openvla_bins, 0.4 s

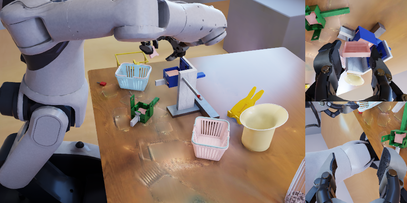R 45 -198 1115, -50 10 86, 53 82 21, 70. L -3 -224 1294, 17 82 55, 58 -54 61, 43. Camera 822, 0 -81 -59

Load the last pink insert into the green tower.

144 113 154 127 128 133 148 146 121 101 123 155 123 54
